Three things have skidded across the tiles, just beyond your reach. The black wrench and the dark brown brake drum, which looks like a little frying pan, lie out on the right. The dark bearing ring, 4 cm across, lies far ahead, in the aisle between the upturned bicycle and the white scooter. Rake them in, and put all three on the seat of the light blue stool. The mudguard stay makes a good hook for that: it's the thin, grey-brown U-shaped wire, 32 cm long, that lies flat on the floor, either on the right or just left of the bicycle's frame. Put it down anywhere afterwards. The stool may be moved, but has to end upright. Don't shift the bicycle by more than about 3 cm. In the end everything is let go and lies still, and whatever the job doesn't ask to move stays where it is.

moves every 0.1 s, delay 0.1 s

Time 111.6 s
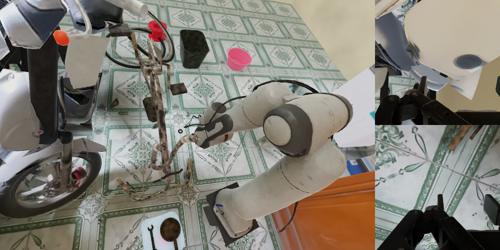C559 R557735363495600502414497449056e584574309 L302599246484589542407500464087e416569161

R470571581507500503506
R469569583507499502506
R468567585508499502505
R468566585508499502500
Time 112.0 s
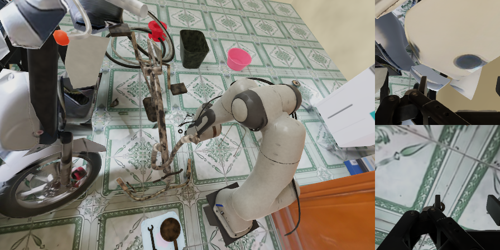C559 R552757379495600503414497449062e576595331 L302599246484589542407500464087e416569161

R469567583508498502500
R470568580507498502500
R474563569507498502500
R478557559506498502500
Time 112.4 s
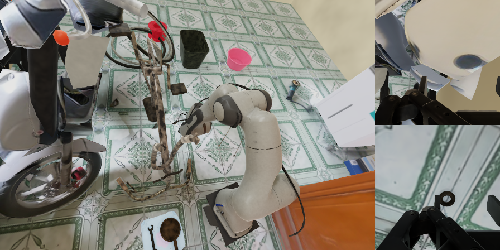C559 R547779396494600506414498449063e571616342 L302599246484589542407500464087e416569161

R482541546505498502500
R485527538504498501500
R486509532504498501500
R488496528504498501500
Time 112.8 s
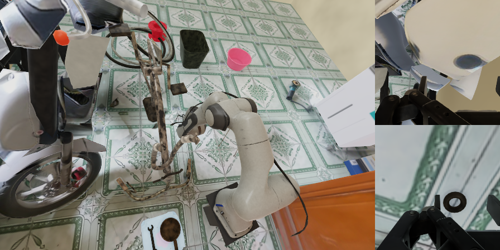C559 R545794401494600507414499449063e570632346 L302599246484589542407500464087e416569161

R488488525504498501500
R489485523503498501500
R490485521503498501500
R491485520503498501500
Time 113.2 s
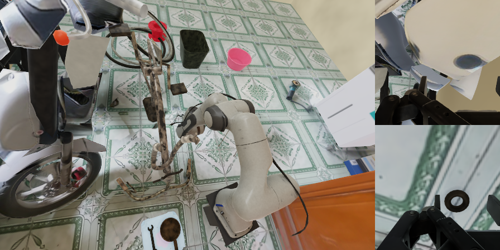C559 R544794403494600508414499448063e570634346 L302599246484589542407500464087e416569161

R493487516
R495490509
R498492503
R499495500
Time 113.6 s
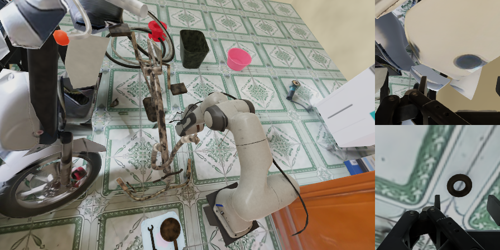C559 R542792408493599510415500447063e570634346 L302599246484589542407500464087e416569161

R500496498
R500498497
R500499496
R501499496
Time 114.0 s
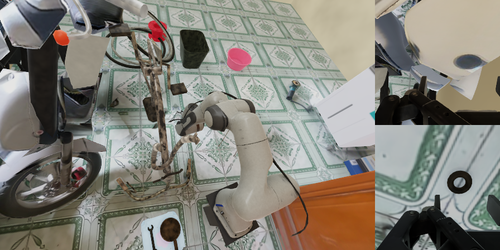C559 R542791408493599510415500447063e570634346 L302599246484589542407500464087e416569161

R501499497
R500499498
hold
hold
